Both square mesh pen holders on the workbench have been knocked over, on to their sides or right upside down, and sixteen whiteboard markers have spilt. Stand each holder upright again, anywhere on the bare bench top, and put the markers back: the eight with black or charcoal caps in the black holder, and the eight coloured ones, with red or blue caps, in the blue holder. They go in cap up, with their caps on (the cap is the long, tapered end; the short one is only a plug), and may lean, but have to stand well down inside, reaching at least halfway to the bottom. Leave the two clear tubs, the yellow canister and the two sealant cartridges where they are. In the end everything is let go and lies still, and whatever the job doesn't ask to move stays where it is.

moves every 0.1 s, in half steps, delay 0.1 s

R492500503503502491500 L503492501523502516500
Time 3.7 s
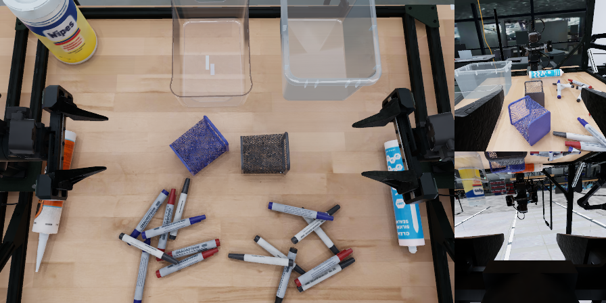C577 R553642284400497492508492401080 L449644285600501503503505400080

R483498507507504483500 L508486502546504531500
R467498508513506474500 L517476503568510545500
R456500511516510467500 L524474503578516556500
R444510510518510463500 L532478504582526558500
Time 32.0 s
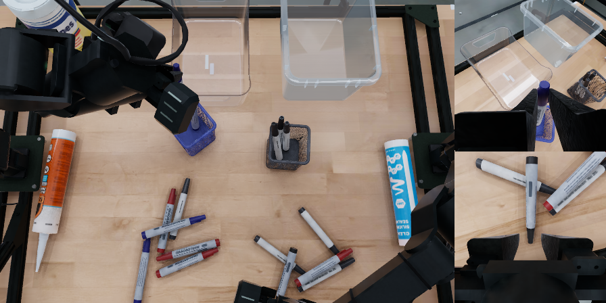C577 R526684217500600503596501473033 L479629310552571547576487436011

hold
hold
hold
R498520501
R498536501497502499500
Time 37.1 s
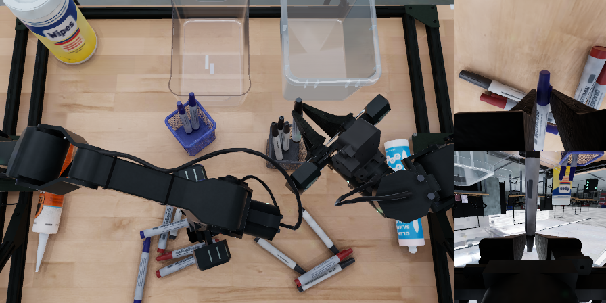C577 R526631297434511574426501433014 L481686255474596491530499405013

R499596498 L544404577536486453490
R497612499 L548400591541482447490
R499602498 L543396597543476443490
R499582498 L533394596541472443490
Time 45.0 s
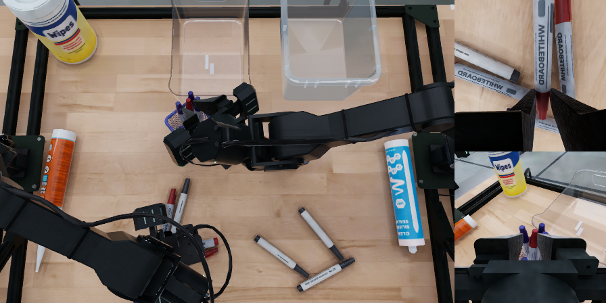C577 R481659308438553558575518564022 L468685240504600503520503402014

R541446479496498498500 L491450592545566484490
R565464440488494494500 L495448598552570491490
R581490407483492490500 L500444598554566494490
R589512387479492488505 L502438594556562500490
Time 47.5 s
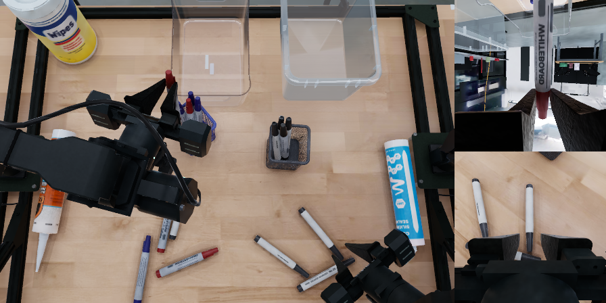C577 R555684242465583543578500563031 L476631308530526592405504530014

R501538502 L502594499
R500530500 L503612501
R500518500501500502469 L504602499
R500508500501500502469 L502580499
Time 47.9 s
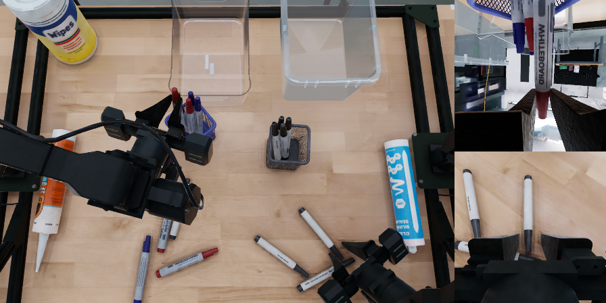C577 R556691242465583543578500563026 L476650308531525592405505530014

R500500500500500500481 L502558499
R500500500502500499488 L500550500
R500482500500500500488 L502526499500500500514
R500464500500500500488 L500510500500500500509
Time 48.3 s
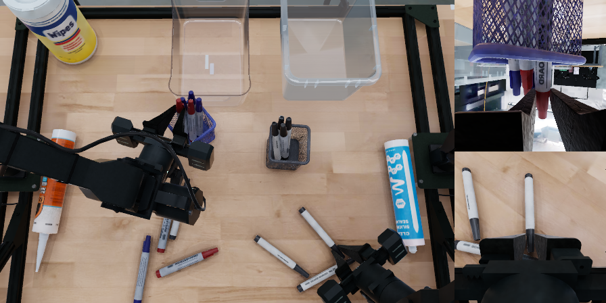C577 R556691242465583544578500563013 L476661308530525592405505530015

R486424505490516510490 L499492498500500500507
R474394511480534516490 L498482494
R457376522468556527490 L495462486496500501500
R449374528462568533490 L492448481490500500500
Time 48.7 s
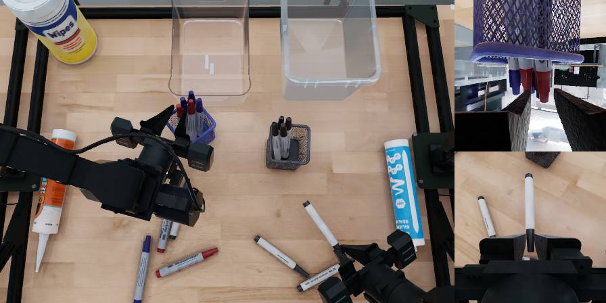C577 R553678243465584542584508554013 L476660308530526592405504530023

R443378537456578538490 L495480462457506505500
R444384542454580539490 L499520442429510510500
R445396550454582539490 L497548422417510514500
R447402554454584542490 L488554413420506514500
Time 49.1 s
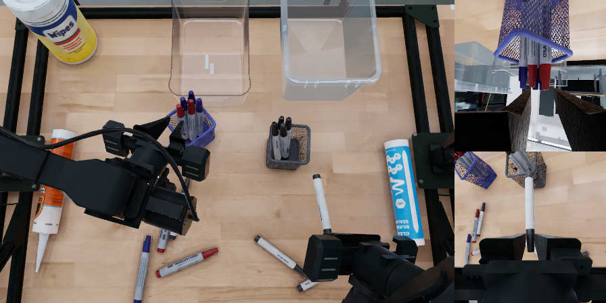C577 R540651250463586536590542492013 L475657298531556577405510530023

R450412561454586542490 L482554403423504515505
R452418567452586543490 L477552397424502516505
R460430572450586544490 L474548392426502520505
R465440576451586546490 L467544389427500521500
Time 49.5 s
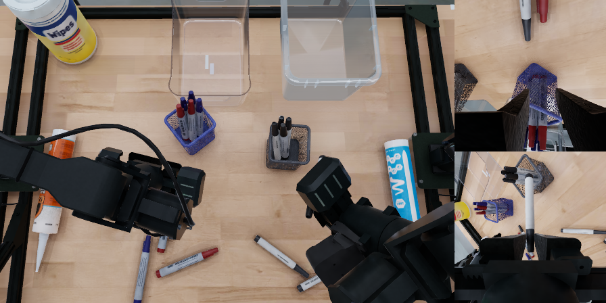C577 R530634263458585533551552431013 L470668279522590537404514524027

R471454581451586546490 L465538386430500522500
R474464586450586547490 L459536385429500525500
R483482587449584550490 L458534388431498526500
R488496588450582551490 L457534389431498526500
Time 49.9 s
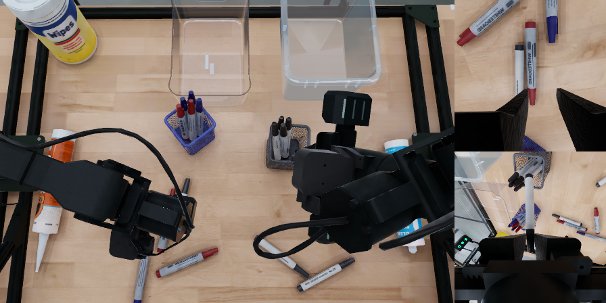C577 R525626277452581533492534406013 L464674260509600496402509517029

R497520573459566543490 L470540421452498519500
R500540556468550532490 L481546455472500512500
R502530528484524516490 L493530483489500505500
R500510510495508506490 L498510494
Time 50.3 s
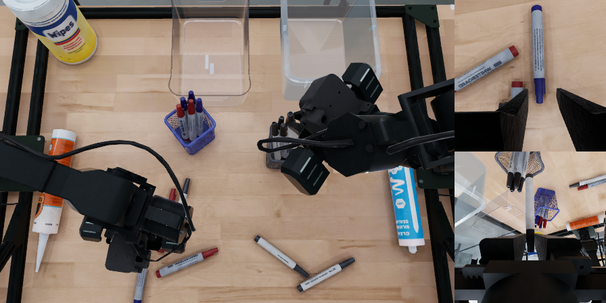C577 R524631293445575537441497419013 L457683243496592462401501513029

R500496500
hold
hold
hold
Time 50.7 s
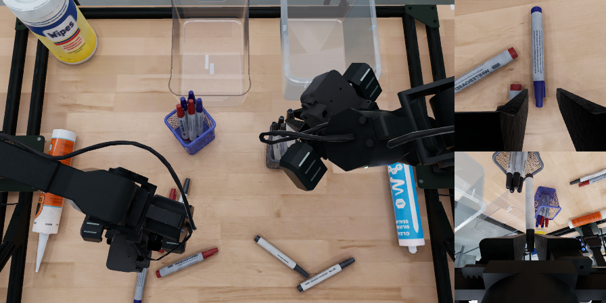C577 R524631293444574537440495420013 L457684243496592461401501512029

hold
R499530498 L499518498
R496560498497500499490 L499538498503498501500
R495594496 L499540498
R496610498 L502530499
R497602499 L502516499500500500471
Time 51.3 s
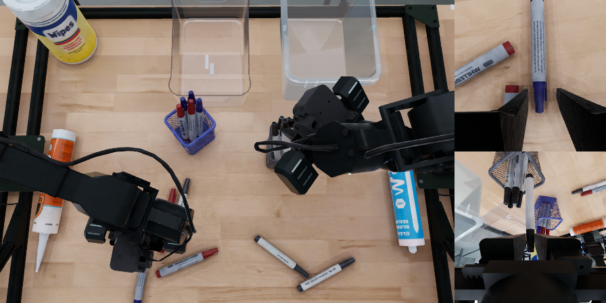C577 R523641293445575536440495420013 L457689243496592462401500511029

R499582498 L500508500500500500471
R498558501 L500502500500500500483
R498546501 L498502501500500500489
R500524500500500500514 L498484501500500500489
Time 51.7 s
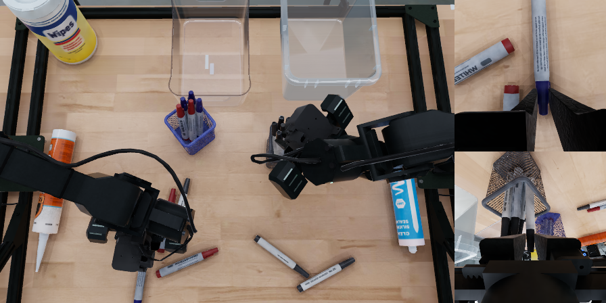C577 R523660293444575536440494420013 L457691243496592462401500511011

R500510500500500500509 L498468501500500500489
R502486499500500500507 L519434521512502492490
R506472498 L539412541524502486490
R513464474500490500500 L562402569538504478490
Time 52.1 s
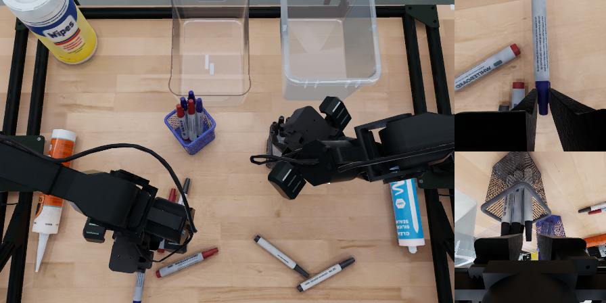C577 R524660293445575536440494420021 L459682245498594466401503512011

R516466450501478497500 L568404584548504474490
R523504404501458494506 L569404596552504473490
R531542373503444491505 L564406602554502477490
R547562360502436489508 L557404604557502480490
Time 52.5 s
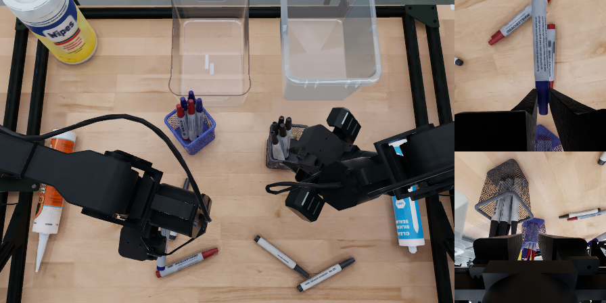C577 R527658279440576525457496410024 L473663262514599498403514519011

R556558366503436491505 L552406610558502482490
R569556374504434492505 L542404612560500485490
R581556378504432492500 L534404613561498487490
R593556389504432492500 L523406613566496490490
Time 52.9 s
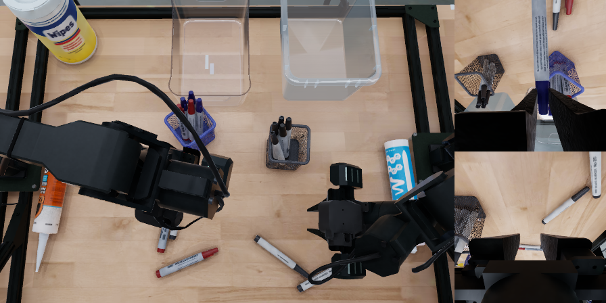C577 R540670253440580499502500400031 L483645284525590536405516527011

R603558397504432492500 L513406617569494494490
R585556429504448495500 L504436597561494497490
R561552455501464497500 L498466577549492497490
R529530482500484500500 L497490538526496499490
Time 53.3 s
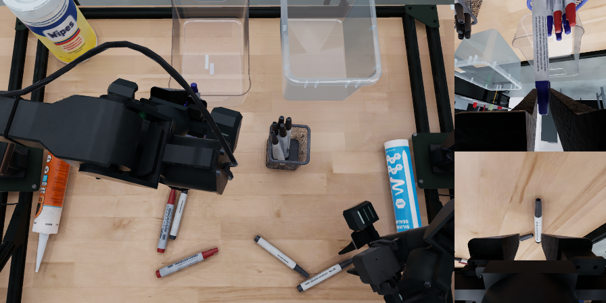C577 R557681236449583478542501409032 L486630304527565571405507530011

R510510493 L497494514507498500490
hold
hold
hold
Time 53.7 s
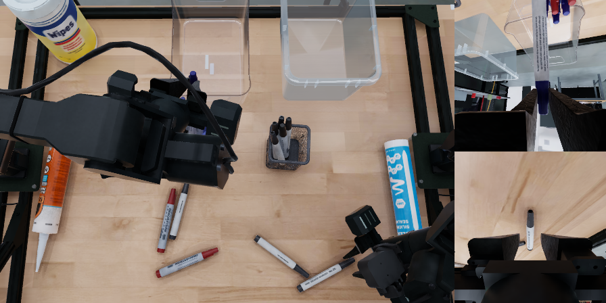C577 R560683234451583475546500411032 L486629308526560575405505530011

hold
R500520500 L502530499
R499538498 L503560498
R500540500 L504594499
R500532500 L503610501
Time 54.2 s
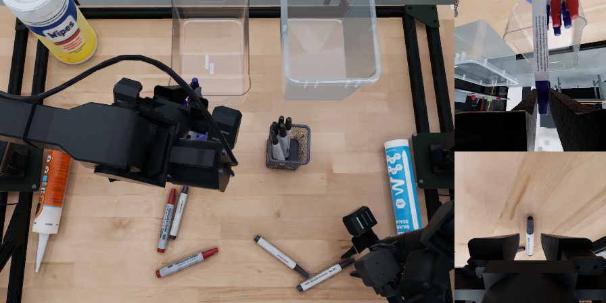C577 R560688234450583475546500411032 L486637307526560575405504530011

R500518500502500499468 L503598501
R501508502502500499468 L503578501
R500502500500500500481 L502558499
R500500500500500500489 L502546499
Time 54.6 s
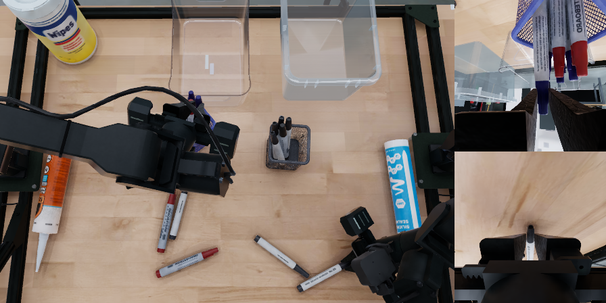C577 R560691234451583475546501411012 L486655308526560576405505529011

R501484502500500500489 L502524499500502500514
R501466502500500500489 L500508500500500500511
R478430513516490506490 L499492498500500500509
R455404526532482512490 L498484497
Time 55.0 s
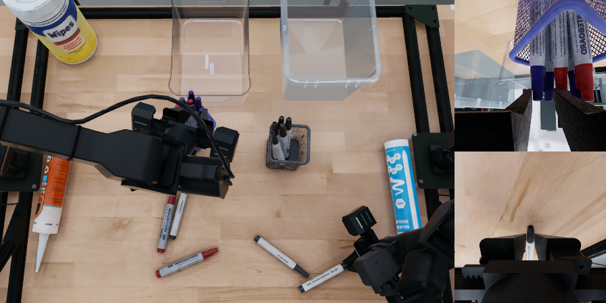C577 R559686234451584476547502412012 L486660307527560575405504530021

R435388543550470516490 L495466493
R428392555562466515490 L493450490
R427396567567462509490 L495448472480502506500
R430404575571460504490 L494456456459506514500
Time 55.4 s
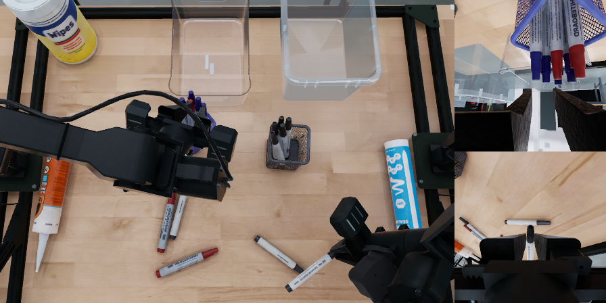C577 R546665243447584494563535430012 L485653306526561574405505530021

R440410585571460497490 L492490435440506519500
R445414592572458491490 L485522423433504522500
R456420598572458481490 L482550418433502522507
R461424602573458476490 L481564420437498522507
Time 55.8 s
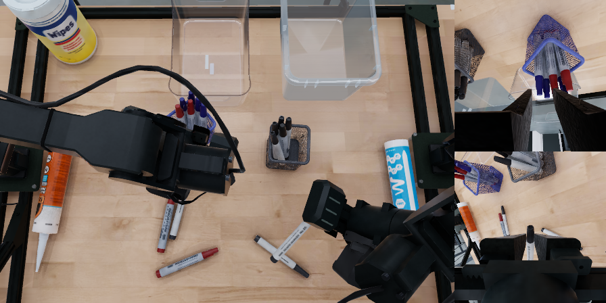C577 R534647260448583519579555475012 L483652293517588543405504530022

R475430608572456470490 L483582427446498520505
R483438612570456464490 L485592433453496516500
R497450614566458454490 L487600443463496513500
R505458616564460448490 L489600452466496511500
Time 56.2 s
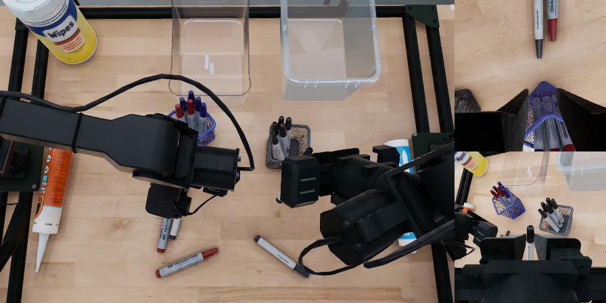C577 R529634281457579543590535525012 L479669279504599510403501526028

R510482595551466455490 L495582475480498506500
R512504574539472461490 L500562490494500502500
R509512538518488480490 L503530501
R504502512505496494490 L500510500
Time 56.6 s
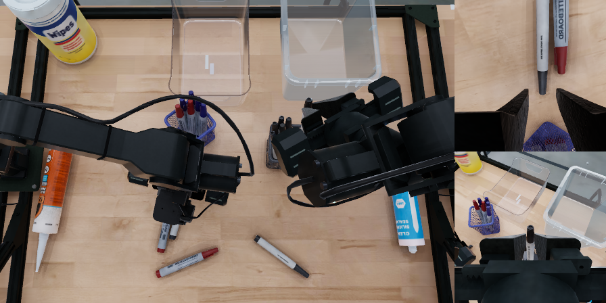C577 R531631298468575559586496551012 L478683274500600498403501524028

hold
hold
hold
hold
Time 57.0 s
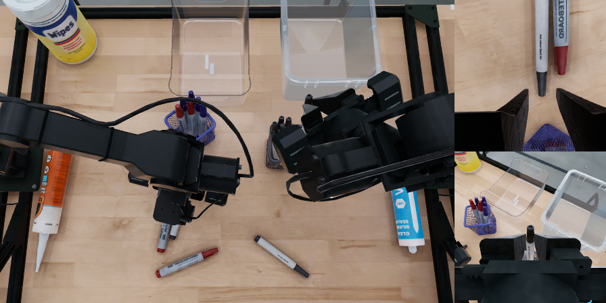C577 R531631299469574559586495551012 L477684274500600499403500524028

hold
R499530498 L499518498498498501500
R497560499 L501536494
R494594499 L499538496
R494610499 L499532498
R497600499 L502518499500500500471
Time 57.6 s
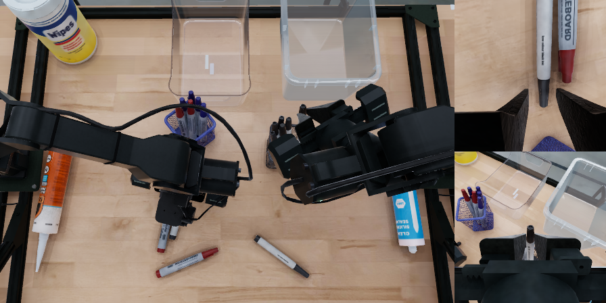C577 R531644299469574559586495551012 L477690274500600498403500523028

R497580499 L500508500500500500471
R497558499 L500502500500500500484
R498548501 L500500500500500500489
R500526500500500500514 L500484500500500500489
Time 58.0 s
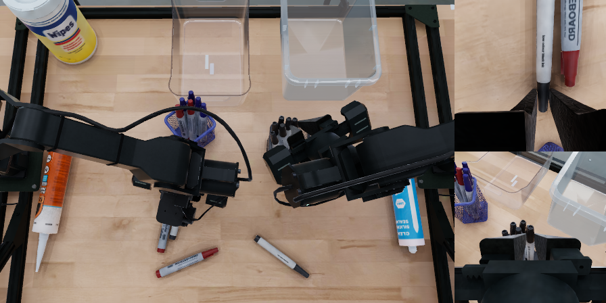C577 R531659299469574559586495551012 L477691274500600498403500523012

R500510500500500500510 L500468500500500500489
R501488497500500500507 L517436510510514479490
R501472494 L533412519521530456490
R494462470498496501500 L563400527534540437490
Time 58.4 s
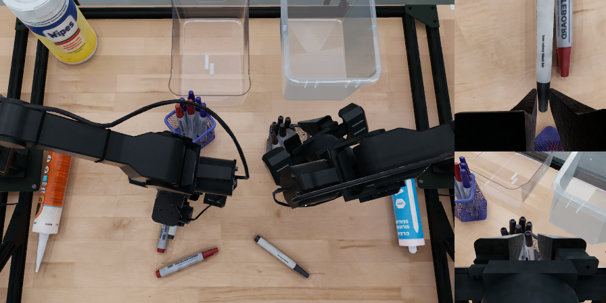C577 R530660299469574559585495552021 L479683275508600501405508529012

R489460449497492499500 L581400529541542433490
R480498404493484500505 L591394529548534435490
R475536373490478500505 L591390527549528437490
R484558358491474497508 L587386527551518440490
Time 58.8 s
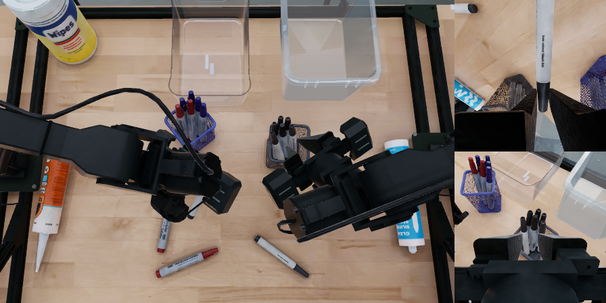C577 R528657285465576554581496558024 L496663280553582519427533560012

R494556358491476497505 L583384528552512442490
R508558358491476497506 L575382531554500445490
R518558358491476497500 L569382533554494445490
R532560363492476496500 L563396534552484449490
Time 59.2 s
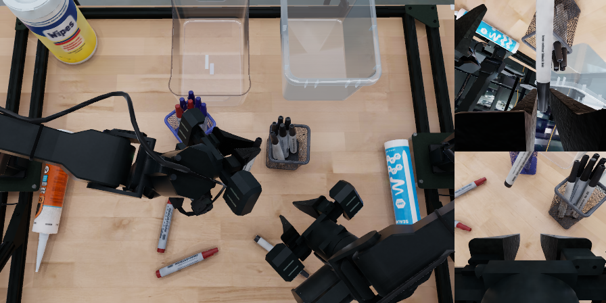C577 R528669257458580543570499572031 L513641286582544537447533578012

R541562367493478493500 L557406533549478451490
R538560401494484495500 L549448529537476462490
R528556435496488498500 L544482521525478473490
R512534472 L525502512511488488490
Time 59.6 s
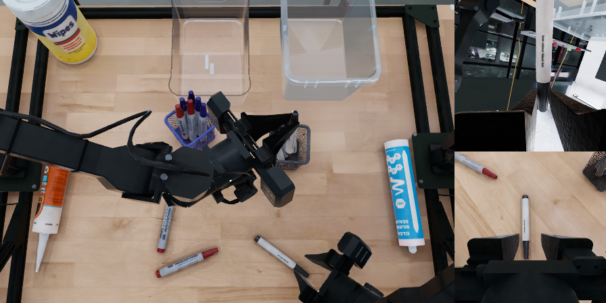C577 R535681234455583533559500580032 L526626292583504555446524580012

R505510489 L508502504504496495490
hold
hold
hold
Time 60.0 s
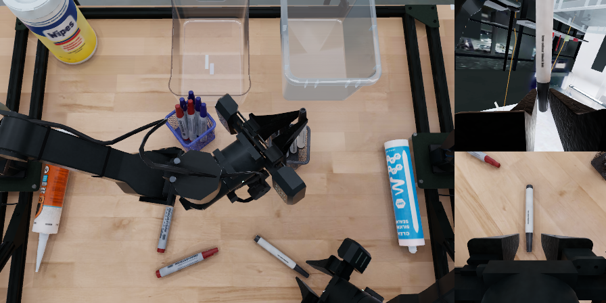C577 R536684232455583532558500582032 L528627293581499558443524579012

hold
L501528497
L502558499499500496490
L502594499
L502612499
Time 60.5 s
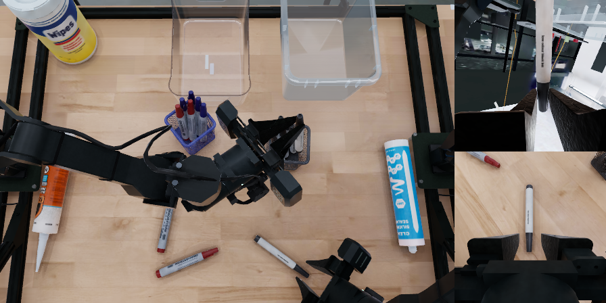C577 R536683232455583532558500582032 L528634293581498558444525579012

R500520500 L503602501
R499538498 L503582501
R500540500 L503558501
R500532500 L502546499
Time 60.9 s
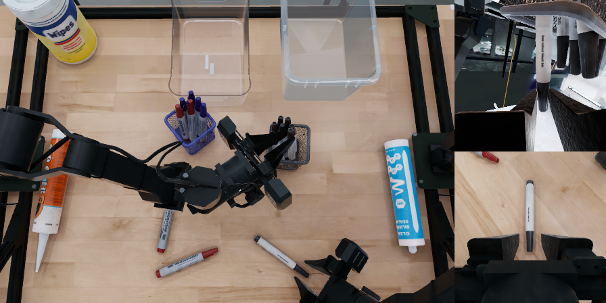C577 R536688232455583532558500582032 L527653293581497558444525579012

R501518502500500500468 L501524497500500500514
R501508502500500500468 L500508500500500500511
R500502500500500500480 L494490502500500500508
R501502502502500499489 L490480502
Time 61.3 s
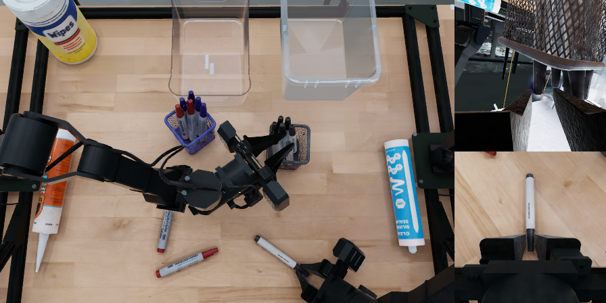C577 R536691232455583532558500582012 L527658293581498558444525579022

R503486501502500499489 L482454503
R501470502500500500489 L478434503
R507432514491512504490 L492406498496506505500
R514406531483526507490 L505394494494510509500
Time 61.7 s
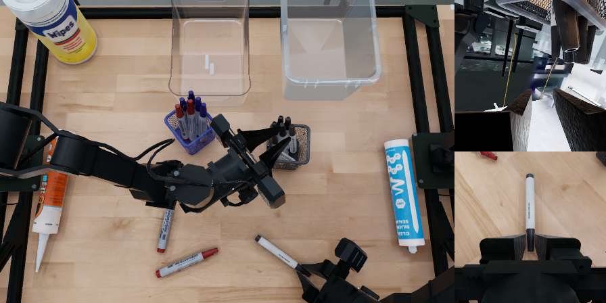C577 R536687232455583532559501581012 L524647293581498558444525579022

R514386549470546516490 L516412484485518517500
R512380560462558519490 L516438481480524524500
R508384568454568522490 L512474475473528531505
R506388569453570523490 L503500473466526536505
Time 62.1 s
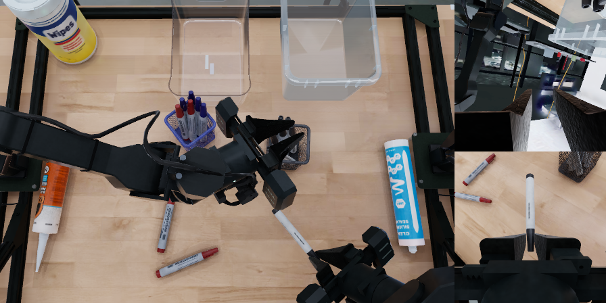C577 R539664242455585529580524555012 L527633290587516546451527583022

R505396574451574524490 L486540469458522544506
R501400575451576527490 L469566466449520550500
R498410577449578525490 L446584464446512555500
R496414578448578527490 L432590465444506556500
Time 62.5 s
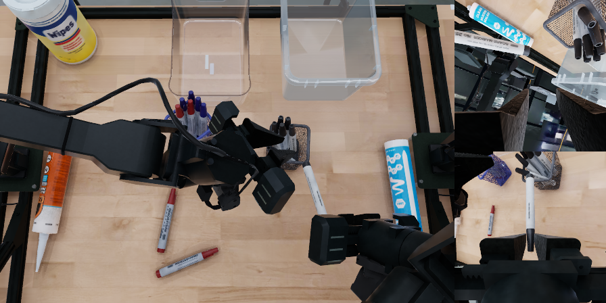C577 R539643256454585525587548496012 L522642284580555523451537579028

R495424581447580529490 L416588466445496558505
R495434581446580530490 L409582463445492558505
R495448577444580532490 L401578466448486558500
R494454575442580533490 L398574466449482557500
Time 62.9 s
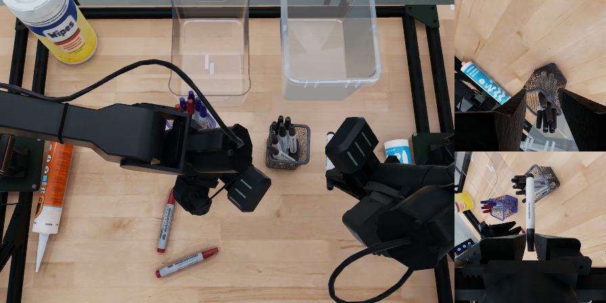C577 R537629272449583522556551435012 L505658277551586499432541560033

R490468573442580533490 L393570465453476559500
R490480573442580533490 L390568464456474560500
R485500566442578535490 L393568465459470560500
R482514561440576537490 L394568464460468562500
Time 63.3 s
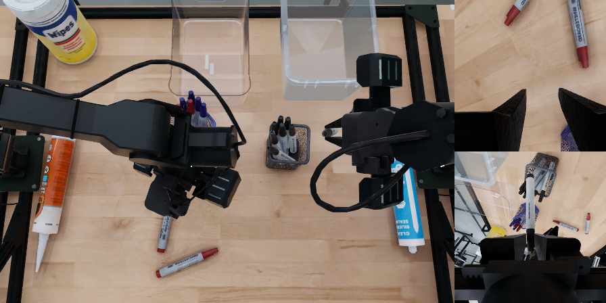C577 R535623287442579521498524403012 L483671270515596476409523535033

R476536543453560530490 L427566475473476545500
R476550529464544522490 L458562485485484527500
R485534510484520511490 L485536493495494511500
R496510505495506503490 L496512498
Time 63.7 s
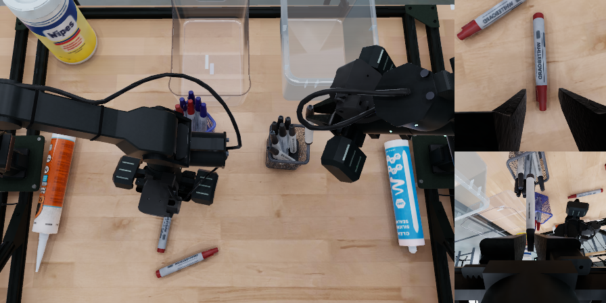C577 R531631295436574523458492409012 L470683266494592462402501518033

hold
hold
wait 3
R496530498 L501518497
R496560498501498497490 L501536497502498499500
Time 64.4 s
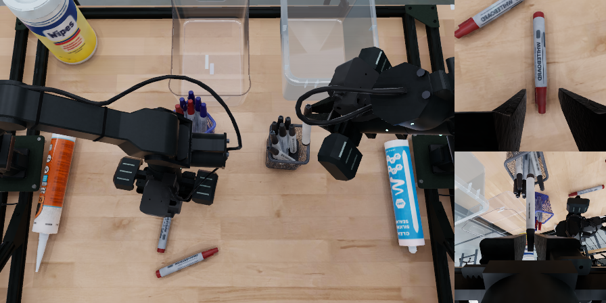C577 R531632295436573523457491410012 L469684266493592461401500517033

R496594498 L500540500
R497610499 L500532500
R497602499 L500518500500500500467
R497580499 L500506500500500500467
